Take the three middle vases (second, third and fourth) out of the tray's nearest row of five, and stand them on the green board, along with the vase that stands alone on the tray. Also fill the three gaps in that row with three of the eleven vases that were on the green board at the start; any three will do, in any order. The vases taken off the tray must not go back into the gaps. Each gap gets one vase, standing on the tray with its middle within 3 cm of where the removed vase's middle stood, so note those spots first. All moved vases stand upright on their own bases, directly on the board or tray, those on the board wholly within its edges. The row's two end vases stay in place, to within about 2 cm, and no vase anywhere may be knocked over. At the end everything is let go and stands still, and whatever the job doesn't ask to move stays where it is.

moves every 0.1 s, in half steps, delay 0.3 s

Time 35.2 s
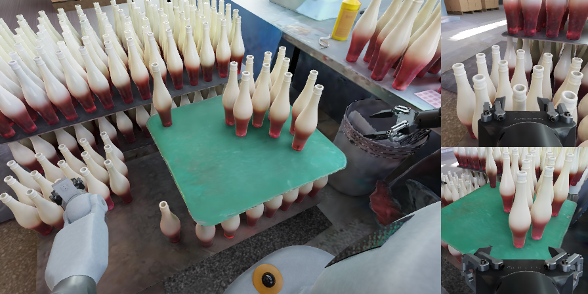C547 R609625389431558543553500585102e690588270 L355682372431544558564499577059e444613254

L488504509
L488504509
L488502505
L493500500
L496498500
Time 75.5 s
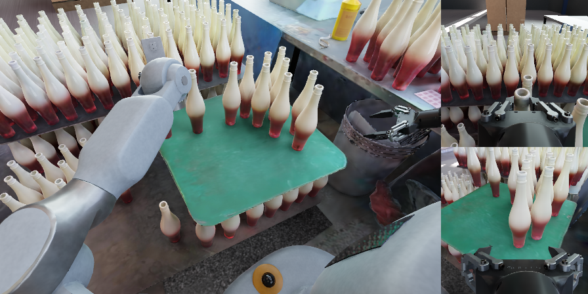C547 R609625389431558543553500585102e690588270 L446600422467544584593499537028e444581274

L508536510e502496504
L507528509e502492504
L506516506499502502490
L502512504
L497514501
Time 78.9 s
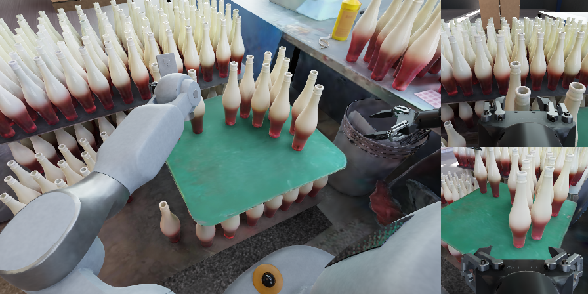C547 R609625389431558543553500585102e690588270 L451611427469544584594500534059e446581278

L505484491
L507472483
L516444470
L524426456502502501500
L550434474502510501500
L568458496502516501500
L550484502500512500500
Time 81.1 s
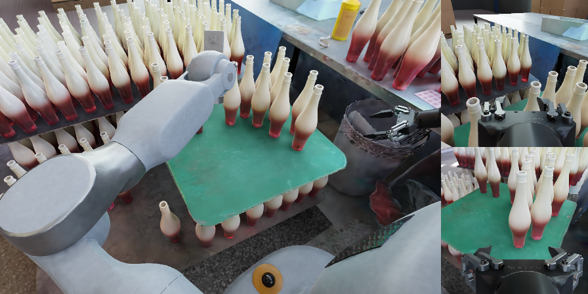C547 R609625389431558543553500585102e690588270 L499598432508544590600500492059e451569285

L513502505499504502500e508474507
L513498505
L510500506502502501500
L513502505500504500500
L514504504
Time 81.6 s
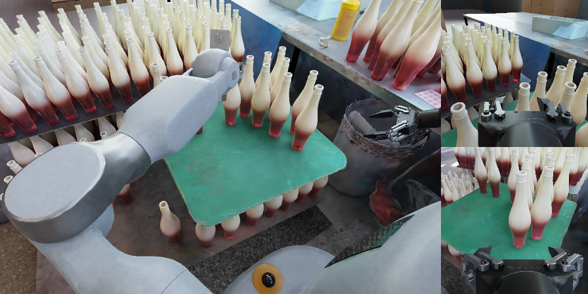C547 R609625389431558543553500585102e690588270 L505598434513544589599499486059e453566287

L505504503e505484503
Le503484499
hold
hold
hold
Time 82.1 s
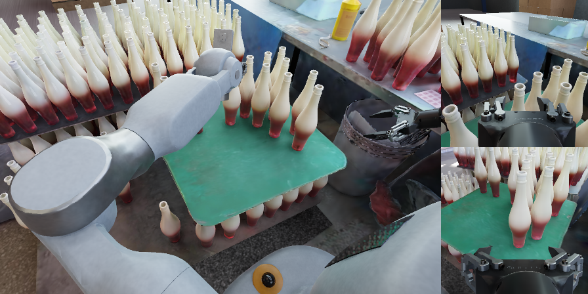C547 R609625389431558543553500585102e690588270 L508599434514544589599499484059e454565288

hold
L503506511
L506512522
L508528542
L505536551
L501532538
L498524531
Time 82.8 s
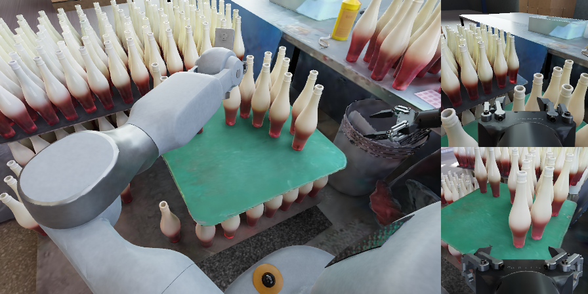C547 R609625389431558543553500585102e690588270 L509600438515544589599500484059e456565290

L501522531
L503522527
L498518522500500500500
L496514519
L497512512
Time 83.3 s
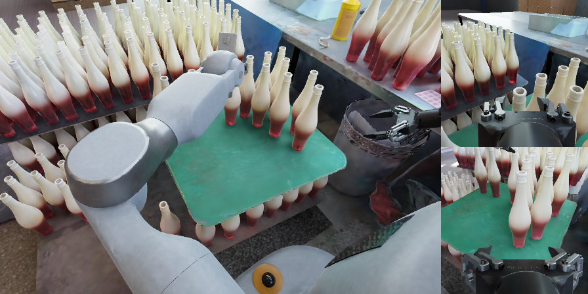C547 R609625389431558543553500585102e690588270 L510606447515544589599500484059e462568297

L500510512
L502510513
L500512512
L500512512
L499510509
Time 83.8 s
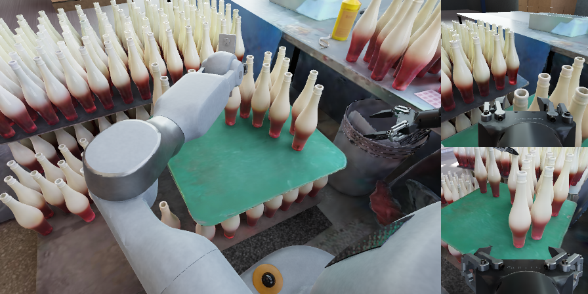C547 R609625389431558543553500585102e690588270 L511608451515544589599500484059e465569300

L501508503
L498504499
hold
hold
hold
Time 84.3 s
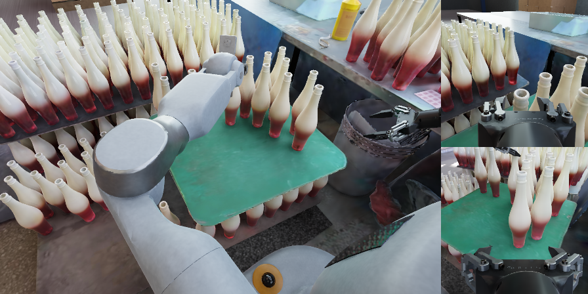C547 R609625389431558543553500585102e690588270 L511610453515544589599500484059e467570302

hold
L500502500500500500460
L499502502500500500460
L500502500500500500460
L500500500500500500471
L500500500500500500473
L500500500500500500473
L500500500500500500473
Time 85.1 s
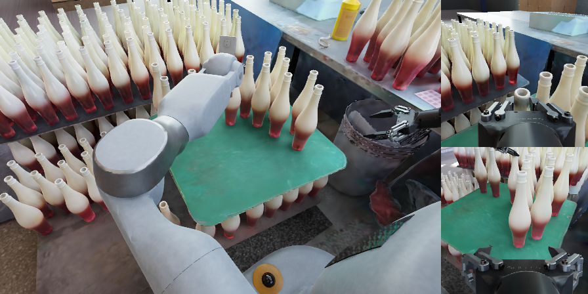C547 R609625389431558543553500585102e690588270 L511610453515544589599500484028e467570302

L500490500
L498480499
L497456498
L496432500
L496430502
L496444502
L497470501
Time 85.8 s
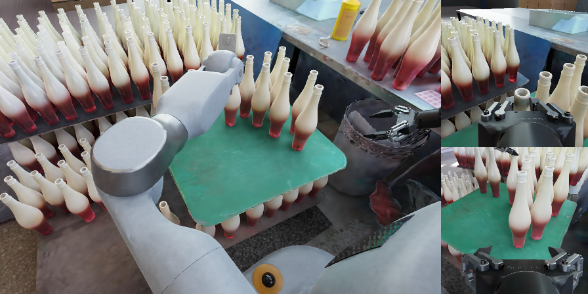C547 R609625389431558543553500585102e690588270 L511608452515546588599500484028e467569301

L499478502
L499480502
L499482502
L499482502
L501486503
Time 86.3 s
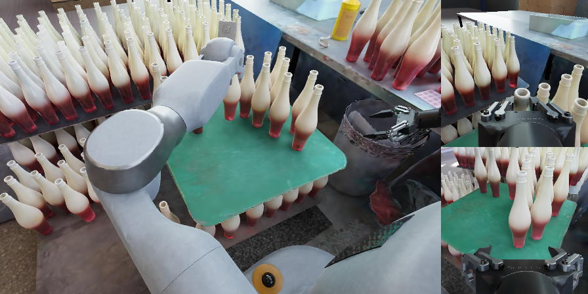C547 R609625389431558543553500585102e690588270 L510602452515545588599500484028e467565301

L501492503
L499496502
hold
hold
hold
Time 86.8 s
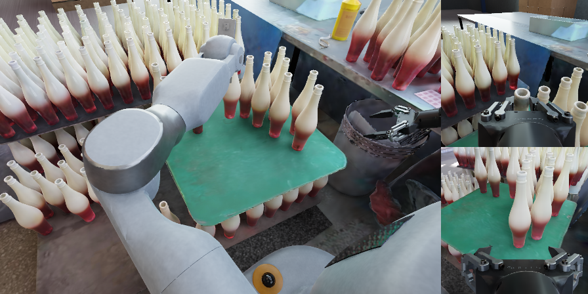C547 R609625389431558543553500585102e690588270 L510600452515544589599500484028e466565300

L488486477500494500490
L476474451500488500490
L477470445502488501490
L482472443500490500490
L484474440500490500490
L478470438499488502490
L486478457499490502490
L486482457502492501490
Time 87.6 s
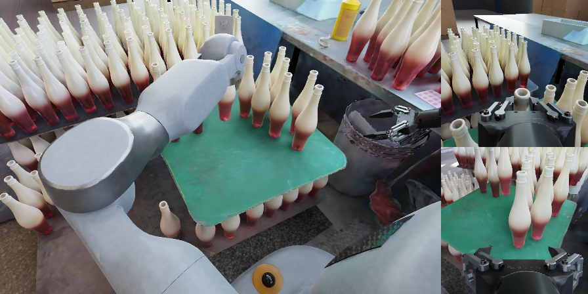C547 R609625389431558543553500585102e690588270 L503594441505544590600499495028e459563293

L471484446500488500490
L458480441500486500490
L478482459502492501490
L474490461500492500490
L460496453499488502490
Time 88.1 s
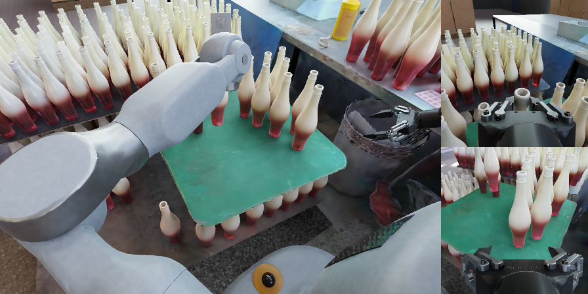C547 R609625389431558543553500585102e690588270 L495588428494544590600499507028e452560284

L447492448501486503490
L468496463500492500490
L465504468500492500490
L450506463500490500490
L438510456499488502490
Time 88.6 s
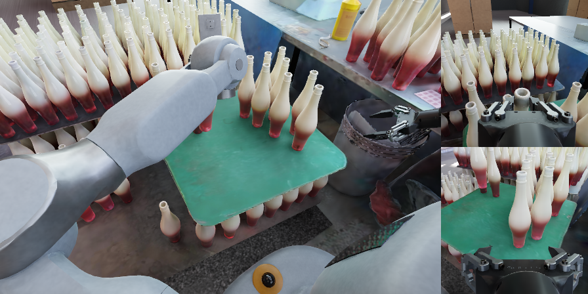C547 R609625389431558543553500585102e690588270 L485586417484544589598500518028e447559275

L462510473499492502490
L467516478499494502490
L452522472500492500490
L432526465497488501490
L434530466497490501490
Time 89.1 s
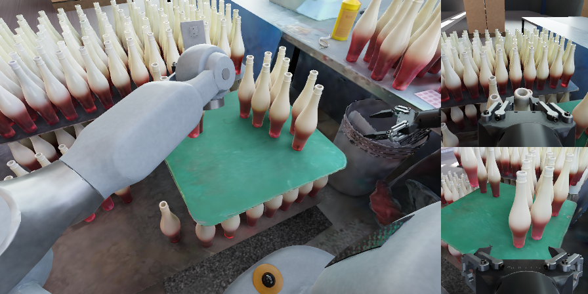C547 R609625389431558543553500585102e690588270 L474586409477543587597500525028e442561267

L440528467497492501490e483528462
L438530468497490501490e484530465
L439526469500490500490
L438524468500490500490
L438528468498490499490
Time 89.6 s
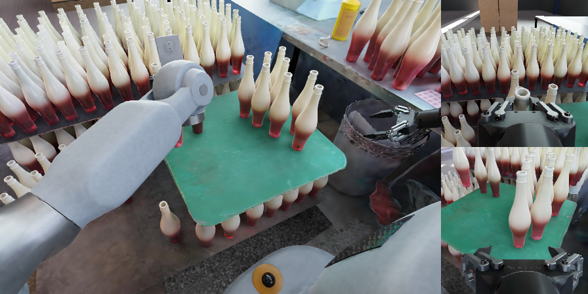C547 R609625389431558543553500585102e690588270 L458591401469544585594500534028e439564258

L440530467497490501490
L440528467499490502490
L438528468500490500490e493526465
L438530468498490499490e493528465
L439528466498492499490
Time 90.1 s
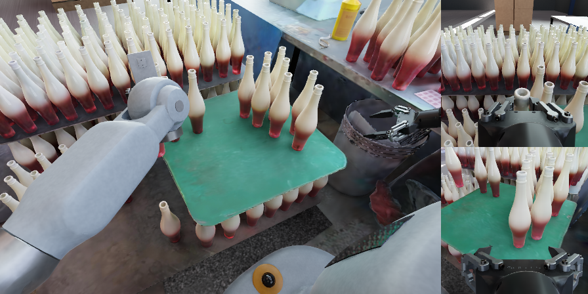C547 R609625389431558543553500585102e690588270 L442595394461543582590500543028e436568249

L438524468499492502490
L436524467497490501490
L438528468498490499490
L438528468498490499490
L434530466497488501490e499524474
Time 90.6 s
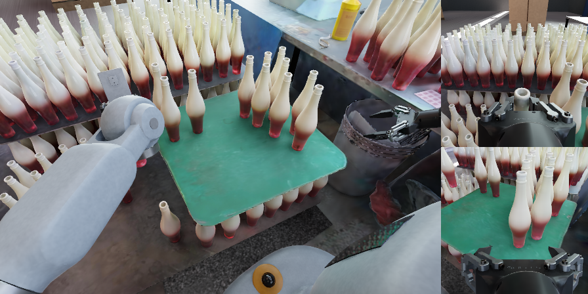C547 R609625389431558543553500585102e690588270 L426600386455543578586500550028e434573240

L436530467497488501490e500526477
L436528467498490499490
L436524467500490500490
L434524466499490502490
L438528468497490501490
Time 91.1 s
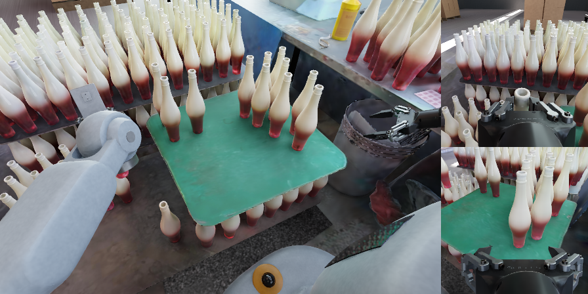C547 R609625389431558543553500585102e690588270 L410605378448544573581499558028e434576234

L436530467498488499490
L434528466498490499490
L434528466497490501490e501522482
L434528463497488501490e502524485
L437528465498490499490
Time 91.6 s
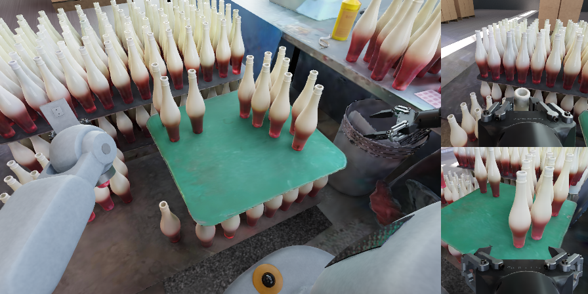C547 R609625389431558543553500585102e690588270 L394610370441543569576499565028e434578228

L436526467500490500490
L432524465500488500490
L437528465497490501490
L437528465497490501490
L435530464498488499490
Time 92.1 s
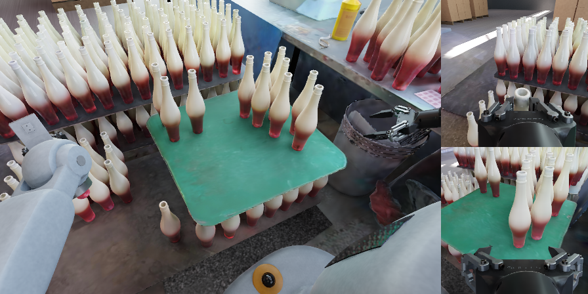C547 R609625389431558543553500585102e690588270 L377615362435543563569499572028e434581225

L434530466498488499490e501520498
L434530466497490501490e502522501
L436534471498490499490
L438538475498490499490
L439538478497492501490
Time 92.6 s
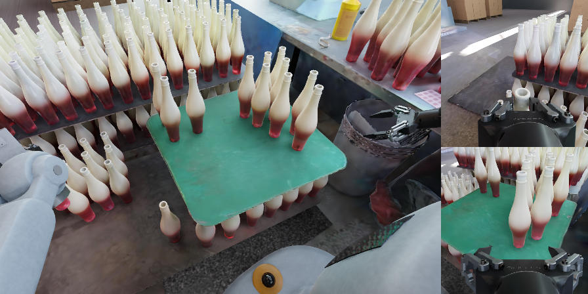C547 R609625389431558543553500585102e690588270 L361620354430543556562499578028e435583224

L440546483497492501490
L442554489498492499490
L447558492498494499490
L453562500
L460568509
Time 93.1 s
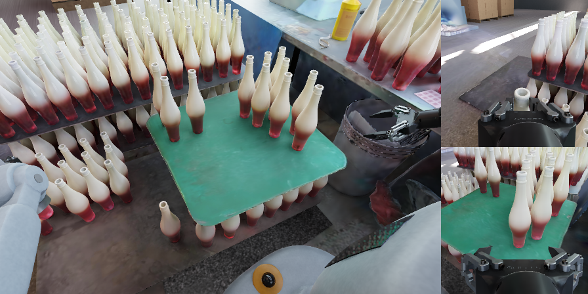C547 R609625389431558543553500585102e690588270 L345628350426543551556499583028e435587228

L468572518e507540548
L479570525e510542550
L486570527
L491568532498502499490
L493572524
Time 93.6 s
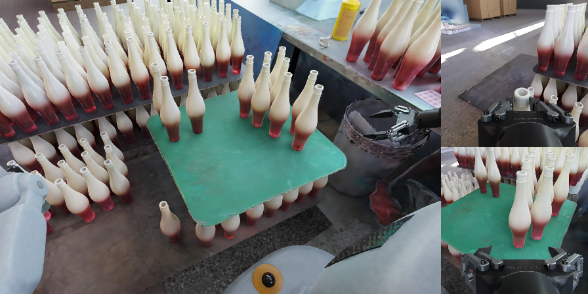C547 R609625389431558543553500585102e690588270 L336642354425543550555499584028e436593238

L491578511497502501490
L492582509
L494582503
L494578499
L492572493
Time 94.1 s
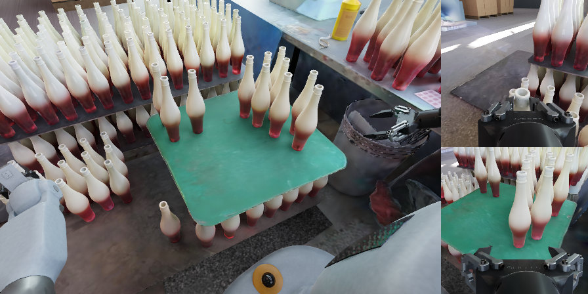C547 R609625389431558543553500585102e690588270 L334658362426543552557498582028e439600250

L492554490
L495544492
L496538495
L499536495
L499530495
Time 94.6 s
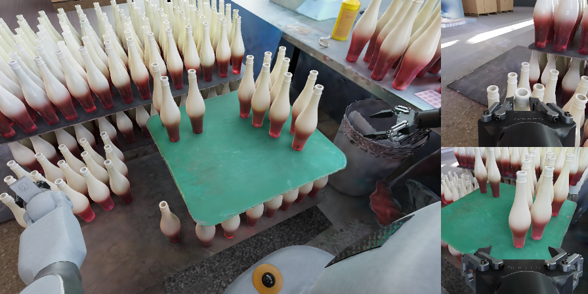C547 R609625389431558543553500585102e690588270 L333673363426543551556499583028e444607260

L497526494
L499524495
L499522495
L498522496
L498522496
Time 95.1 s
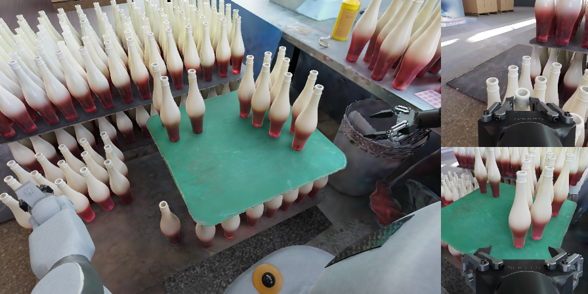C547 R609625389431558543553500585102e690588270 L332679363426543551556499583028e447610265

L500516493
L500510493
L499506495
L502506497
L503506499
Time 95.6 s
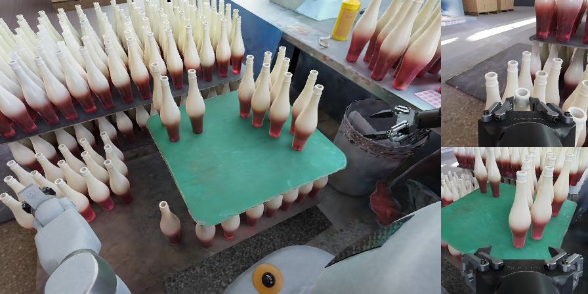C547 R609625389431558543553500585102e690588270 L332682363426543551556499583028e450612270

L503506499
L501504498
hold
hold
hold
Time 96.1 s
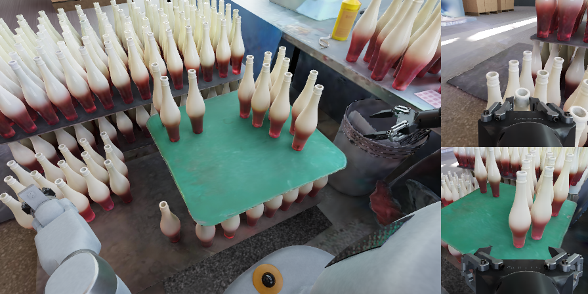C547 R609625389431558543553500585102e690588270 L332682363426543551556499583028e450612269

L499500497500500500533
L499500497500500500533
L501502498498500499528
L503504502498500499510
L503502502
L502502501
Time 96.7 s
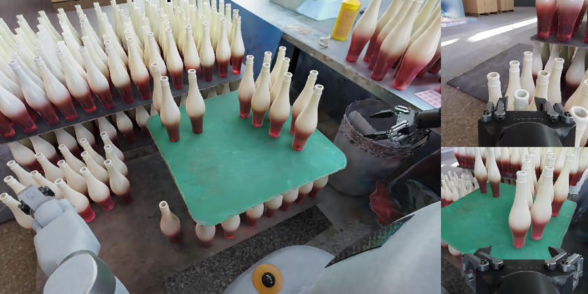C547 R609625389431558543553500585102e690588270 L331682363426543551556500583054e449612269

hold
hold
L508490495
L515478490
L533454483
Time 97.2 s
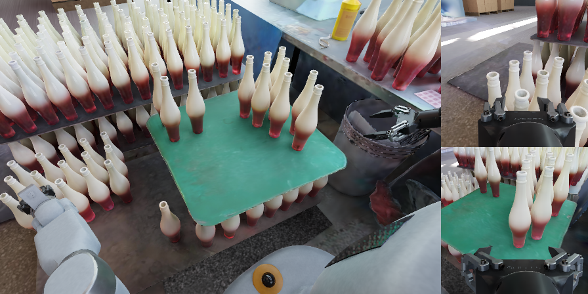C547 R609625389431558543553500585102e690588270 L332682363426544551556500583059e449611267

L554438483
L574448493503510499500
L582466499503514499500
L575484498501512498500
L572494492501512498500
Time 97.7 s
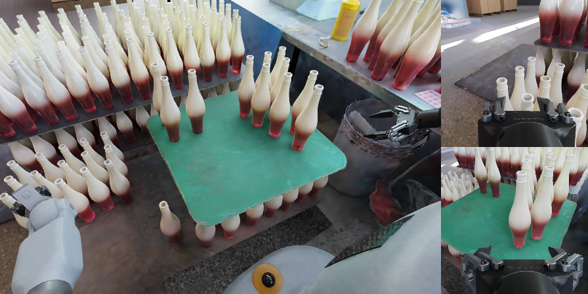C547 R609625389431558543553500585102e690588270 L337672356425544549555501583059e441606249

L577500492501512498500e501506440
L573508490500512500500e504510446
L574506493501512498500
L574502488501512498500
L570500488500512500500
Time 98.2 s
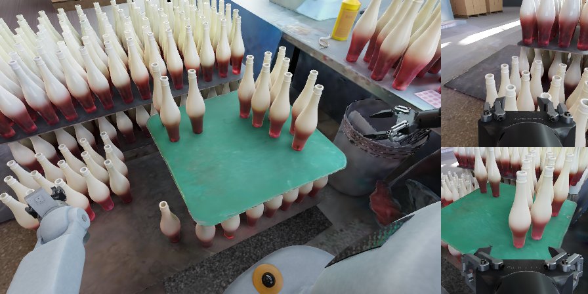C547 R609625389431558543553500585102e690588270 L355669354430543557564501577059e438603232

L573504490500512500500
L576506489500512500500
L573506487498512499500
L571506486499512497500e507502460
L573504487501512498500e510504459
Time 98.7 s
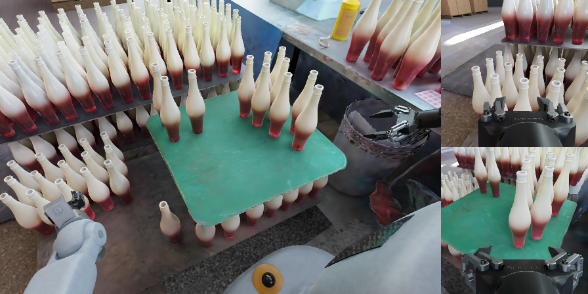C547 R609625389431558543553500585102e690588270 L372669351437543564571500570059e439602221

L571504486501512498500
L570502488500512500500
L571500486500512500500
L573506487501512498500
L571506486500512500500
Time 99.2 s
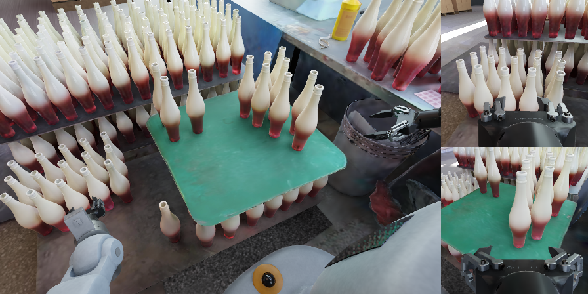C547 R609625389431558543553500585102e690588270 L390669348444544571578500562059e440601212

L574506485498512499500
L571504486499512497500
L571502486500512500500
L574504485500512500500e510502476
L573508487501510498500e510504478
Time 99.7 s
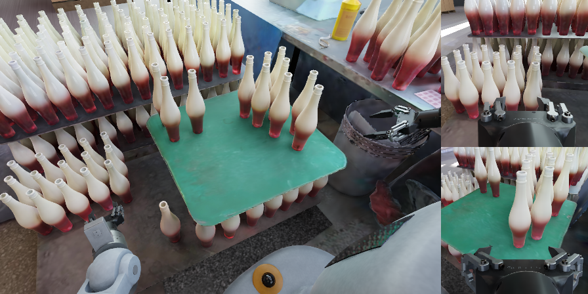C547 R609625389431558543553500585102e690588270 L407670345452544576585500553059e441598205

L569504485501510498500
L569502485500512500500
L567504484498512499500
L570504483499512497500
L572502484500512500500
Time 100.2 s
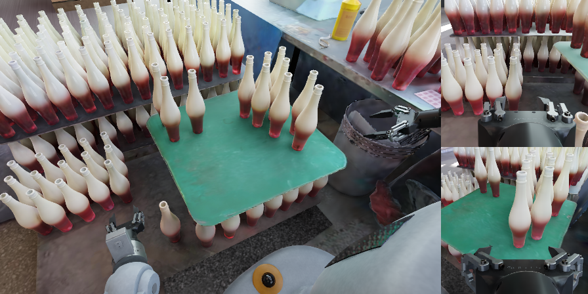C547 R609625389431558543553500585102e690588270 L425670341460543581590500544059e443597200

L571506486500510500500
L564506486499510497500
L551504488499508497500
L540502491500506500500e506506490
L535502493500506500500e506508490
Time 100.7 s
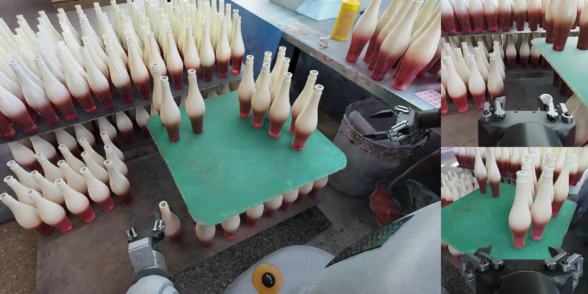C547 R609625389431558543553500585102e690588270 L442671338469543584594500535059e444595197

L527502493
L521500496
L515500497500502500500
L515502497
L516502496498504499500
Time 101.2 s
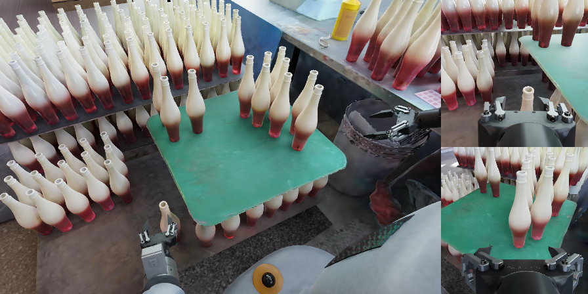C547 R609625389431558543553500585102e690588270 L451671336473544586595500530059e445596196

L517502494
L515502495
L509504496
L504502498
hold
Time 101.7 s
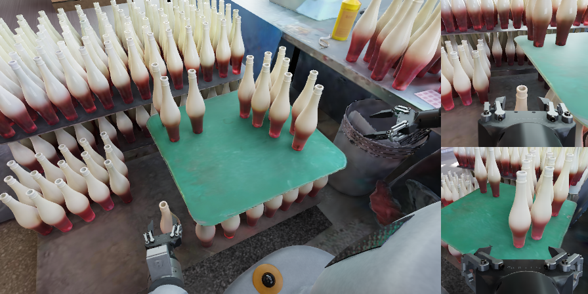C547 R609625389431558543553500585102e690588270 L455671336475544586596500528059e445596195

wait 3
L497510510
L494516522
L487528541
L482532550502500501500
L483524541
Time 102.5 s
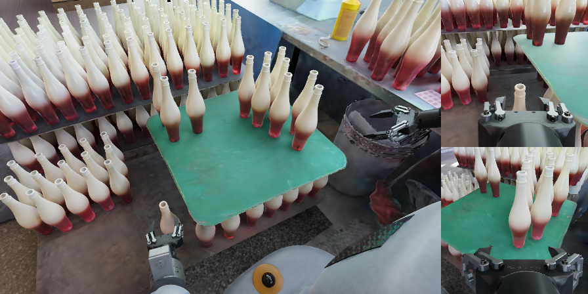C547 R609625389431558543553500585102e690588270 L456672336475544586596500528059e445597197

L483520532
L486518531
L489518531
L489514526
L490510522
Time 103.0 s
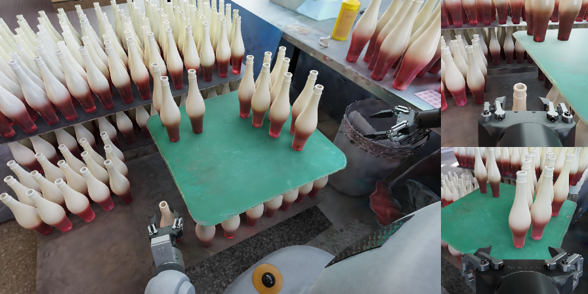C547 R609625389431558543553500585102e690588270 L453679345475544586596500528059e444606204

L491504516
L493502512
L495504513
L494506515
L494506515
